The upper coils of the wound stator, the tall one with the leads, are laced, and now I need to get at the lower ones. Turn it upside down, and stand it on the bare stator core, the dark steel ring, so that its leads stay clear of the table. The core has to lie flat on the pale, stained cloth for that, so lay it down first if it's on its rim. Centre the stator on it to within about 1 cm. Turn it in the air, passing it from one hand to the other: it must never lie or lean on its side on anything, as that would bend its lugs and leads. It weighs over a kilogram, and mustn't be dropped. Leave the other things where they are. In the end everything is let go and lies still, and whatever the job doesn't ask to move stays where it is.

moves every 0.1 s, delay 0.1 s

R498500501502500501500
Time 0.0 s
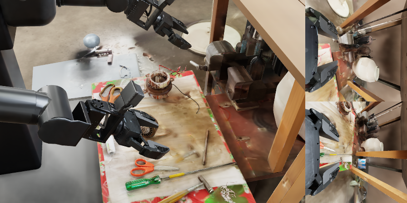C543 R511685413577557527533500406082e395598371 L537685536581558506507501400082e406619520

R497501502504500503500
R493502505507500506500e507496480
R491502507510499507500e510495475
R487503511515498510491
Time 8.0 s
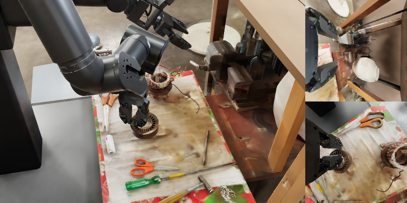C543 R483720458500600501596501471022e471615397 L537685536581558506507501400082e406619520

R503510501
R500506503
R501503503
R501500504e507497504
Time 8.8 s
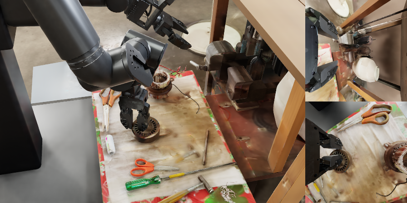C543 R484724457501600499596499473022e474614400 L537685536581558506507501400082e406619520

R500498504
R500498504
R501498503
R501499502
hold
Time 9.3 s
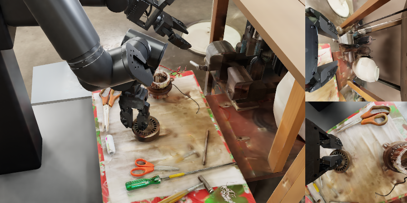C543 R484724458501600500596499473022e474614400 L537685536581558506507501400082e406619520

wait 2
R500502500
R500504500
R500506499
R500506498
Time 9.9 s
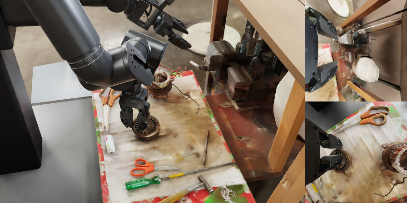C543 R484725459500600501596500473022e474614400 L537685536581558506507501400082e406619520

R500506498
R501506498e507497504
R501506498e508496504
R502506496
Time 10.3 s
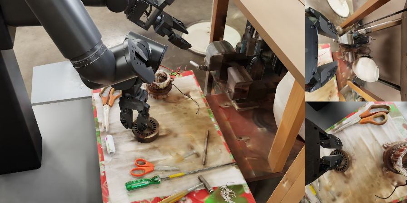C543 R484727460500600501596500473022e475613401 L537685536581558506507501400082e406619520

R501507495
R500508494
R500500500500500500490
R500500500
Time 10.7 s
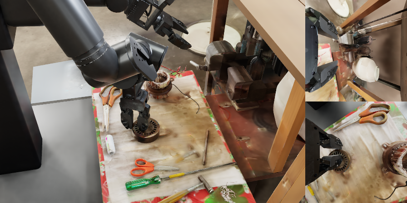C543 R484727460500600501596500473022e476613402 L537685536581558506507501400082e406619520

hold
R499501498
R499501498
R499501498
R500501498500500500522
R500501498500500500522
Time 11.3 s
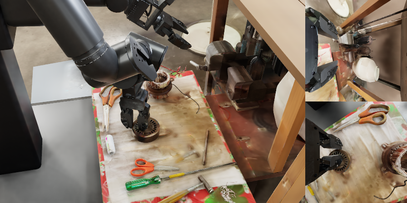C543 R484727460500600502596500473024e476613402 L537685536581558506507501400082e406619520

R500501499500500500519
R499501499499500500508
hold
hold
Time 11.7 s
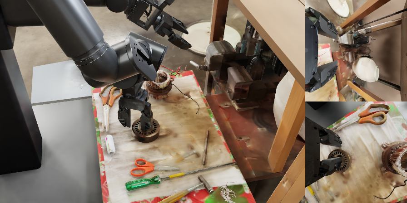C543 R484727461500600501596500473042e476613402 L537685536581558506507501400082e406619520

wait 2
R500497499
R500494499
R500486501 Le499497514
R499480502501500501500 Le499497518
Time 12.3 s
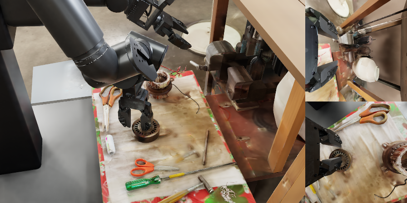C543 R484725459501600500596499473042e476612400 L537685536581558506507501400082e406619521

R502473500504502503500
R505469497506503504500
R511465491508505506500e518486463 L498501497499500502500
R512462490511507509500e521481457 L495502496499499504500e500496516
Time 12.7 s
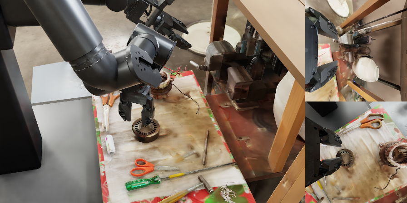C543 R483713457491599508594511469042e479609389 L537686535581559506506501400082e406618524

R525463482513509509500 L491502491499498508490e502497515
R522463481516511512500 L487504485499499512490
R524464477517512514495 L484503478498499516480
R525465476518512515495 L480504475497498519484
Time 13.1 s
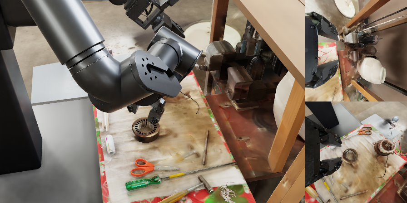C543 R491698448475592531584536460042e485599368 L531688530568573507510500400072e409618524

R526466475517512514494 L478504470496497522475
R525467474517512515500 L475505468496496524482e537505483
R525468472517513516495 L477506467496496524477e542502479
R526469470516514515500 L476511470496497524484
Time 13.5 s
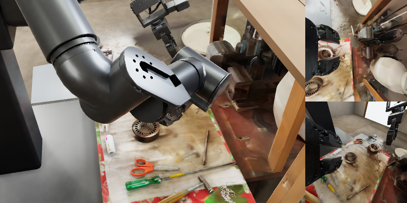C543 R500683438463572559564566460036e484588353 L519692517538592505516499401046e421620517

R524472473515513514500 L478513471496498522483
R521475475514511513500 L481514474497498520489
R517480480511509511500 L484515483498498517491
R515485483508508508500 L487513485497498513495
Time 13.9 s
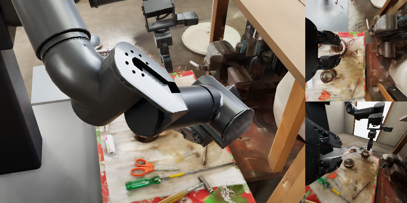C543 R508672428461550577543584467034e483584348 L510699506509600501520499402030e435619512

R511489490506505505500 L492510491499499508500
R508493493503503503500 L495507496500500505500
R504497498 L497503499
R501499501 L499500501e501499509
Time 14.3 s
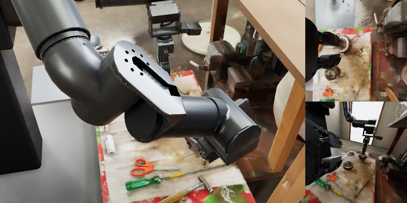C543 R511669425463544582537588470034e483583348 L507702503500600499522499402027e440617513

L500499503e500499509
L498500507
L499500506
L499500506
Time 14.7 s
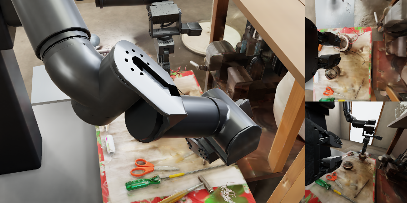C543 R511669425463543582537588470034e483583348 L508702502500600499522499402027e440617514

L499500504
L499500502
hold
hold
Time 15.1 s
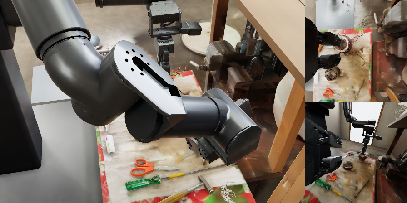C543 R511669425463543582537588470034e483583348 L507702503500600500521500402027e440617515

L498503500
L497505499
L496506499
L496506499e497499514
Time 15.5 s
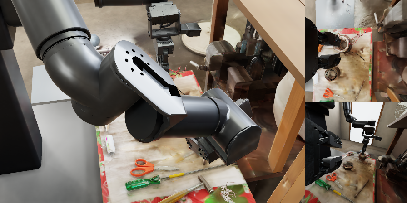C543 R511669425463543582537588470034e483583348 L507703503500600500521500402027e439617516

L496505499e498499517
L495507501
L498507499
L499505500
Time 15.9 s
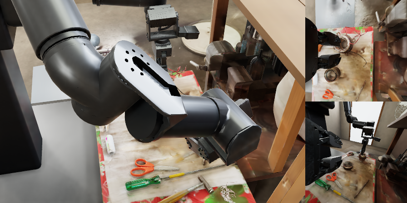C543 R511669425463543582537588470034e483583348 L505706502500600500521500402027e439617521

L499505500e503497515
L500506500e504496518
L498507503
L500506500
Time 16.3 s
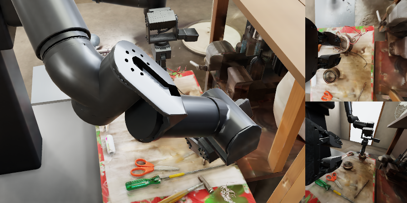C543 R511669425463543582537588470034e483583348 L505708502500600500522500402027e439616525

L501506500
L501505501e505496511
L500506500e505495512
L499507502
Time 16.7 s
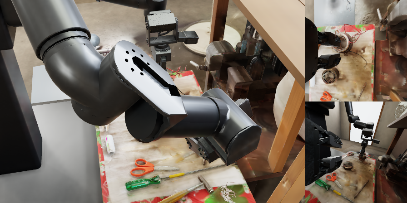C543 R511669425463543582537588470034e483583348 L505711503500600500522500402027e440615527

L499506499
L501505500
L501505500
L501505500
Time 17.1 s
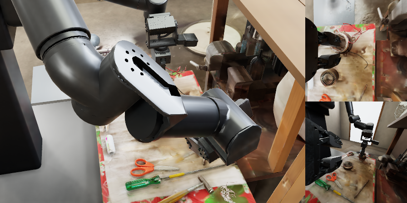C543 R511669425463543582537588470034e483583348 L505713503500600500522500402027e441615528

L501505499e505496506
L501504499e506496507
L500504501
L500504500
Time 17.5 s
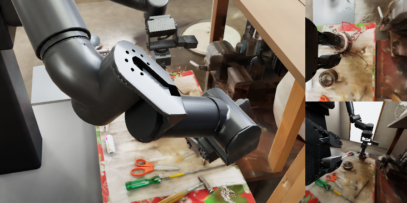C543 R511669425463543582537588470034e483583348 L506714502500600500521500402027e442614529

L500500500
hold
L499499500
hold
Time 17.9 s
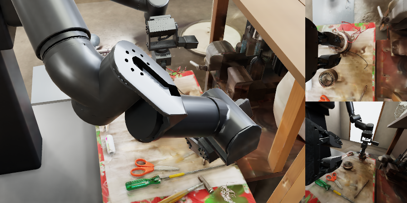C543 R511669425463543582537588470034e483583348 L505714502500600500521500402027e442614530

hold
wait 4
L500499499500500500493
L500499498500500500493
L500499498500500500474
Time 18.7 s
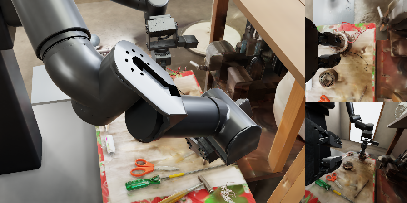C543 R511669425463543582537588470034e483583348 L505714502500600500521500402023e442614530

L500499498500500500477
L500500499500500500485
L500500499500500500486
L500500499500500500485
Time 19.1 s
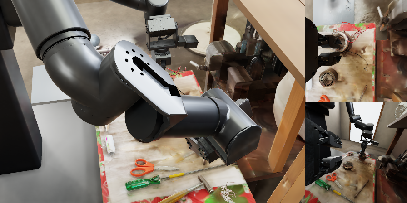C543 R511669425463543582537588470034e483583348 L505714502500600500521500402015e442614529

L500497499
L501494499
L501487498
L502480498e497498509
L503472498497500499488e495498513
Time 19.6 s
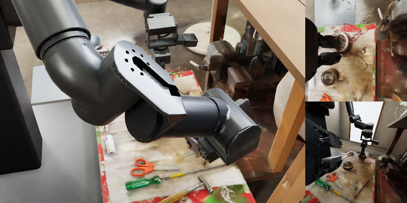C543 R511669425463543582537588470034e483583348 L504709501499600499522500402012e440614531

L506465499496501498488
L506459494492500496488
L505456491488500496490
L503455489484500496490
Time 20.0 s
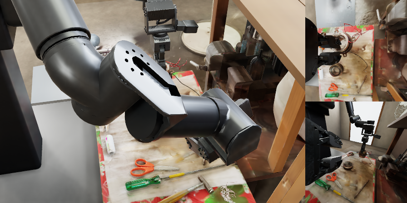C543 R511669425463543582537588470034e483583348 L504695499501599489521489403012e436614536

L504454488482499495490
L504456486480499494490
L503459483478500494490e488491524
L502463482477500494490e490491522
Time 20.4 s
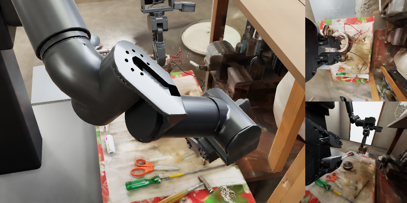C543 R511669425463543582537588470034e483583348 L504678492508592461520460411012e431612542

L502466483477500494490
R500498500502501501500 L501471481476500495490
R500496501503502502500 L502474480476499495490
R501493500504503504500 L502479481477499494490e493497506
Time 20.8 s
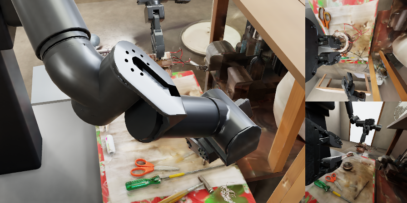C543 R511668426463541583535589472034e483584348 L503668485514574434516432428012e427610546

R501489501506505506500 L502479479475500494490e495496508
R501486502508507509500 L501480481476500495490
R499484501510508510500 L500480480477500495490
R499483507511508511500 L502477478475499494490
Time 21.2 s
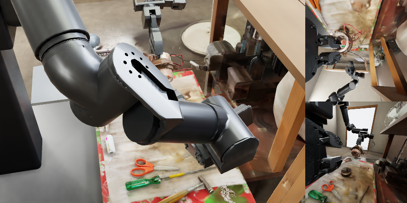C543 R511661427467525591522596481034e482585348 L503663478518547414510412454012e425610547

R498483511511509512500 L502476477475500494490e503497505
R497486517510508510500 L502479479477500495490e506496507
R495490519509507509500 L499481482479501495490
R495494521507505507500 L500483485483500496490
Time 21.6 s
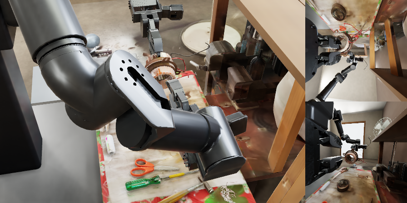C543 R510653435475506597505600495034e480588349 L502657470521516404504401484012e425610547

R495498519505504505500 L502482486485500497490
R497499515503503503500 L504483489488500497490
R497501511 L504485492492500497490
R499500505 L504487495495500498490
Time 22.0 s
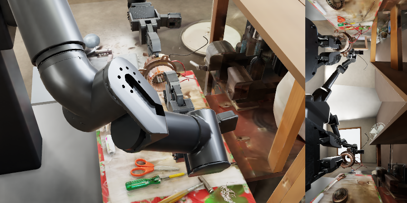C543 R508653441479500598500600500034e479591351 L502656467521504402502400496012e427611545

L505487496495500498490
L505486497496500498490
L505487497496500499490
L504486497496500499490
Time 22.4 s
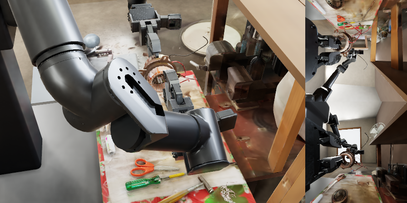C543 R508653442479500598500600500034e478592351 L502656467521504402502400496012e427611545

L505486497496499498490
L503489497497500498490
L502494499
L501497500
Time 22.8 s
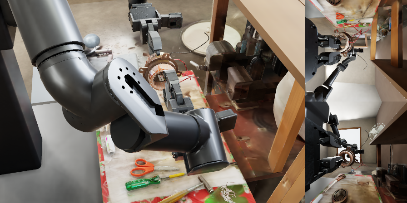C543 R508653442479500598500600500034e478592351 L503653466521501402500400499012e428611545

hold
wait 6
R499500504
R498500507
R497499514501500501500
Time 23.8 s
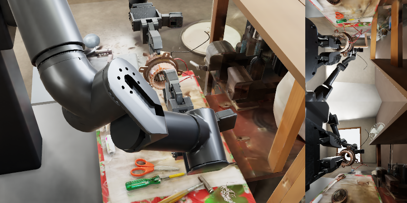C543 R508653443479500598501600500034e478592352 L503652466521500402500400500012e428611545

R496499519
R495499520
R495500518
R496500516
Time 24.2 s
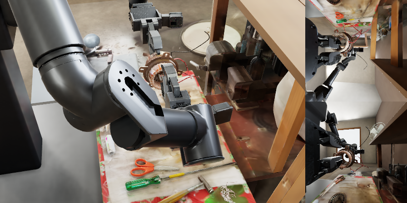C543 R507653450479500598500600500034e478594353 L503652466521500402500400500012e428611545

R496499515
R498499511
R498500508
R499501504500500500466
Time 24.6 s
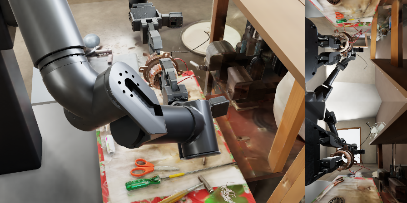C543 R506653455479499598500600500034e478595355 L503652466521500402500400500012e428611545

R499500502500500500466
R500500501500500500476
R500500501500499500487
R500500501500499500487
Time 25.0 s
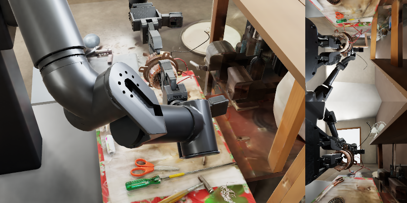C543 R505653455479499598500600501013e478596355 L503652466521500402500400500012e428611545

R500500501500500500487
hold
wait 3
L500500500500500500530
L500500500500500500530
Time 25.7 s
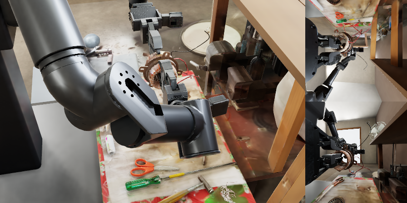C543 R506653455479500598500600500013e478596355 L503652466521500402500400500016e428611545

L500501500500500500524
R500497500 L500505501501499501509
R501497500 L500506502
R501497500 L499506502
